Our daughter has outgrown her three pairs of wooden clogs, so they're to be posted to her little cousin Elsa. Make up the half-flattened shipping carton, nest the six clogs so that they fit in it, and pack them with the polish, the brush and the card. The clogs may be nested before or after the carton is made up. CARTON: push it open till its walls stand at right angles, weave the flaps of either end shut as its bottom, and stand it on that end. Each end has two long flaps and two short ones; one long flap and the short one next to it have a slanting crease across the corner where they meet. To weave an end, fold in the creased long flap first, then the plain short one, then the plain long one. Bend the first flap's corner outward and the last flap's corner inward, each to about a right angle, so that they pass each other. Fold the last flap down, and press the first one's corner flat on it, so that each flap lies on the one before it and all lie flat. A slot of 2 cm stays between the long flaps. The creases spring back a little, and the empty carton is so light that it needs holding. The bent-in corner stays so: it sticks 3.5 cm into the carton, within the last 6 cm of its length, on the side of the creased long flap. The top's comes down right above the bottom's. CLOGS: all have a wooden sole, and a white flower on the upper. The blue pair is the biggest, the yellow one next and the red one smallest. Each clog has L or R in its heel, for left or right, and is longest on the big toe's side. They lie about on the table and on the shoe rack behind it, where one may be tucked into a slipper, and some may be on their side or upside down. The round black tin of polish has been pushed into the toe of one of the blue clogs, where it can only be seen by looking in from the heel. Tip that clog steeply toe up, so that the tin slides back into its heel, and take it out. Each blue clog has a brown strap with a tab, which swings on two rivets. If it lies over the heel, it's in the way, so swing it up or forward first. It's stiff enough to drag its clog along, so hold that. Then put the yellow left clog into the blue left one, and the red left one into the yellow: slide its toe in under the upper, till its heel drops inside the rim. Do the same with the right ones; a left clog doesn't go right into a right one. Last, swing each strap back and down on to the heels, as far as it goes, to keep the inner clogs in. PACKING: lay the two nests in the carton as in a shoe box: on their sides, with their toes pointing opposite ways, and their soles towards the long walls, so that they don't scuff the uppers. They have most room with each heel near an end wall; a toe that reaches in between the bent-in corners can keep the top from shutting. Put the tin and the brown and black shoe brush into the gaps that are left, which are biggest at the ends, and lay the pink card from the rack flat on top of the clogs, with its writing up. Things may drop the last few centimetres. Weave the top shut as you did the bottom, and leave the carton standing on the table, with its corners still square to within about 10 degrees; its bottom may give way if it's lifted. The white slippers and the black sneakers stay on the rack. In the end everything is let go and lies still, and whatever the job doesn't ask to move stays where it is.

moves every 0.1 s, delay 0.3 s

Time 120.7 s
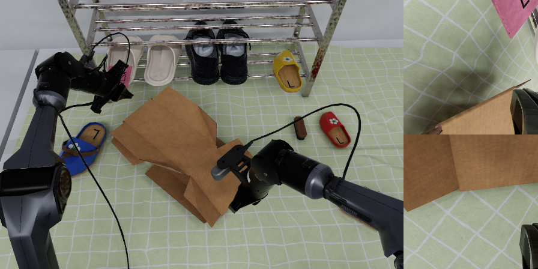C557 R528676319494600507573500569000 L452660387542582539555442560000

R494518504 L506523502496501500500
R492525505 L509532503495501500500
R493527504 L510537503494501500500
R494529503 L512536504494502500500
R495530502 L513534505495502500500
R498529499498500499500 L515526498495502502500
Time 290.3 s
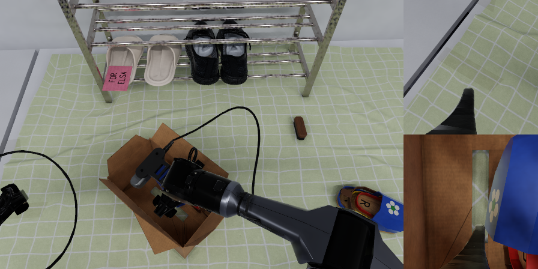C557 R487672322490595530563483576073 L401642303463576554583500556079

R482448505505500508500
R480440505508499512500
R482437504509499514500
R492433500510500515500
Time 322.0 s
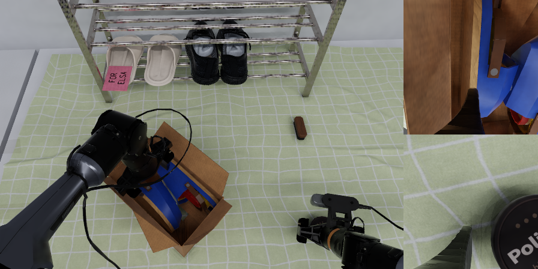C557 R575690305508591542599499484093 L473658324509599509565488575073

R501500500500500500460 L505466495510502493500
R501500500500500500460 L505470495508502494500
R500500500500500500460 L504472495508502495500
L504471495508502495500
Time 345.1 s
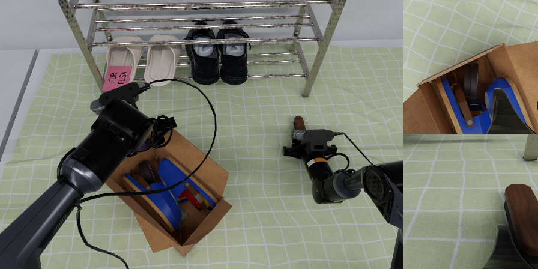C557 R574689377496536593600500505032 L470640338493590543592489539032

R500500500500500500477 L500497499
hold
hold
hold
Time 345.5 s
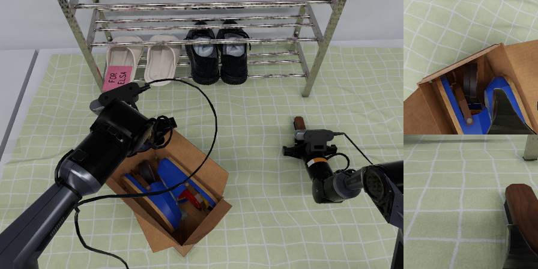C557 R574689377496536593600500505024 L470639338493590544592489538032

hold
hold
R499489500 L493494513501502500540
R497478499499499500490 L487488525503504500540
R496469499 L482485534503505501540
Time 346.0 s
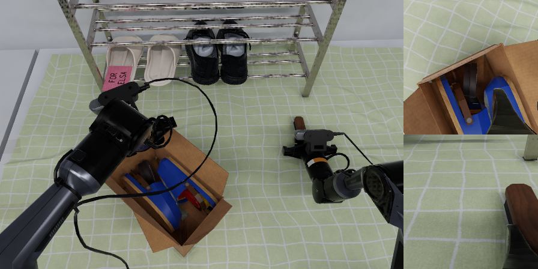C557 R574689377496536593600500505024 L470639338493590544592489538032

R496472499 L486493527501504501521
R487474497499496501490 L487506529500506502508
R478474494497494502490 L486515532500507502500
R470470493496492504490 L483519539501509503500
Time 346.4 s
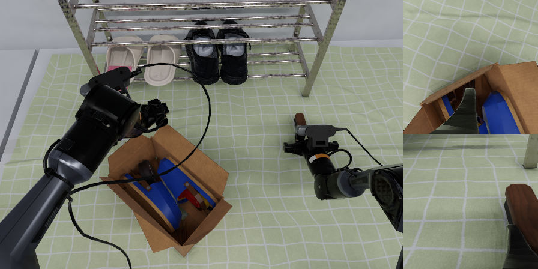C557 R573684377495537593600501505024 L466633344494587548593487535081

R474475494497493503490 L487516532501507502500
R473474492497492503490 L487517532501507502500
R472471489497492502490 L486519534501508502500
R467467486496490503490 L484523539502509502500
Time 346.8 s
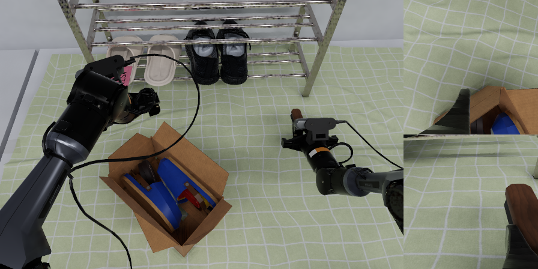C557 R568677375490541591599503510024 L461636353495587549595490529085

R473472489497492502490 L487520531501507502500
R476473486497493502490 L486520531501507502500
R476472482496493501490 L485520534502508502500
R474468478496492501490 L482522539502509502500
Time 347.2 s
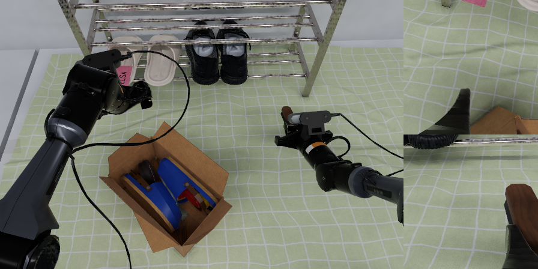C557 R560669372481545587598507518024 L456641363496587550597492521085

R479473483497493500490 L485519531502507501500
R482473480497493500490 L485519531501506502500
R483472476496493499490 L485520533502507502500
R482468471496493499490 L482522538502508502500
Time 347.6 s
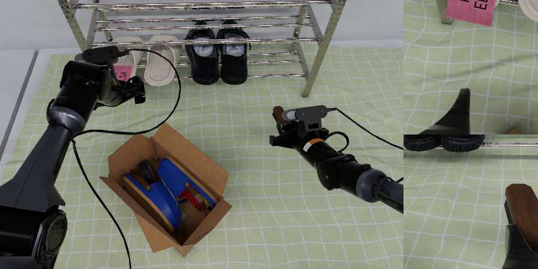C557 R553661366474550583597510524024 L451646373498586551599495513085

R486473477497494499490 L485519530502506502500
R488474475497495499490 L484520530502506502500
R489473472497494499490 L483520533502507502500
R489470467496494498490 L481521538502509502500
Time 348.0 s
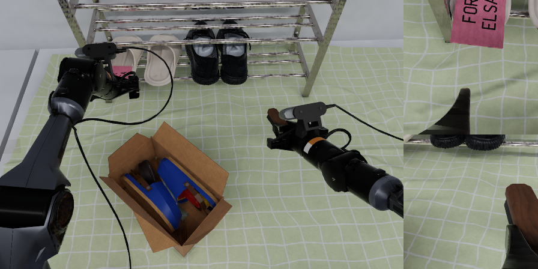C557 R548654359469554578595511530024 L446652382499585552600498506085

R491475474497495499490 L483519530501507501500
R493476472497495499490 L489515516500504500500
R495477468497494498490 L496510505
R495474462496494498490 L498506502
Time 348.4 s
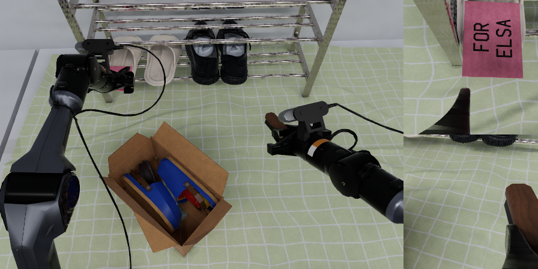C557 R545646350466559574593511535024 L441657393501584554600500498085

R496479471498495499490 L498505502
R492481470497494499490 L499505502
R488482467496493497490 L499505502
R485480461495492497490 L500504501
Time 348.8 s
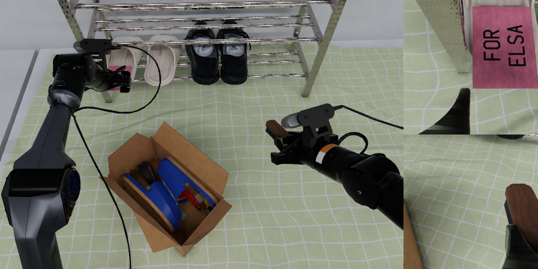C557 R544640340464563569592510539024 L438659395501584554600501496085

R477483466495491496490 L499503501
R469487473494489494490 L499501501
R463491477494488494490 L498501501
R473496485496492495490 L498501501
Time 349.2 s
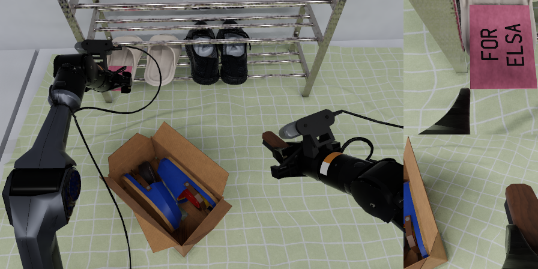C557 R540635329461568562588510546024 L439660395502584554600500495085

R472499486495492495490
R467499486495491494490
R460498484494489493490
R470499487496492495490
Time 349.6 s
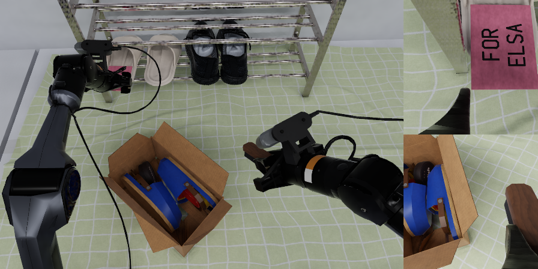C557 R529632322458573553583508555024 L439660395503584554600500495085

R471499487495492495490
R468499486495491494490
R463498485494489493490
R470499486495491495490
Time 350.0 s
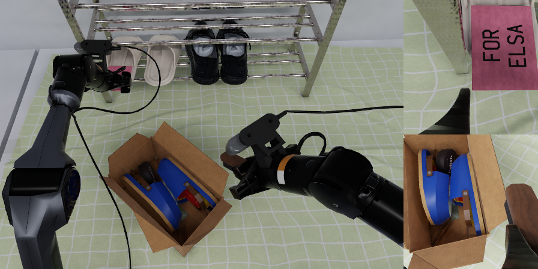C557 R518631318457579544578507563024 L439660395502584554600500496085

R474500487496492496490
R477500488496493497490
R478499488496493497490
R482499489497493497490
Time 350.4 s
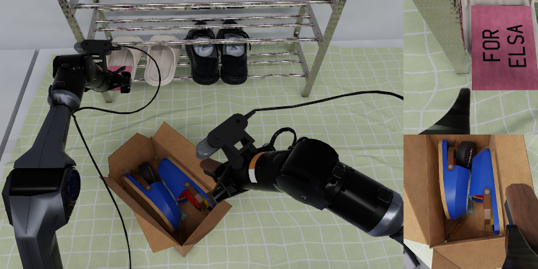C557 R508631314459584537573505569024 L439660395502584554600500496085

R485499490497494497490
R487499491498495498490
R489500492498496498490
R490500492498496499490
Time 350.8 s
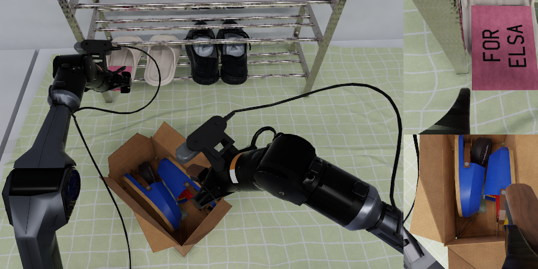C557 R502631312460586531569506573024 L439660395502584554600500496085

R490499493498496499490
R490499493498496499490
R492499493499496499490
R495500494499497499490
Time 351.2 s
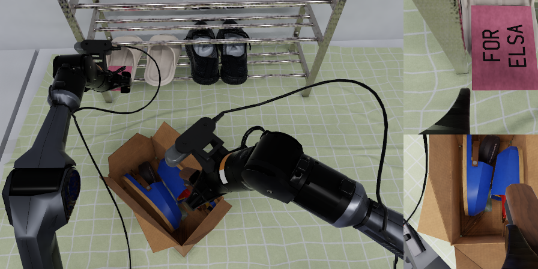C557 R499631310461588529567505574024 L439660395502584554600500496085

R497500495
R498499496
R498499496
R497499496
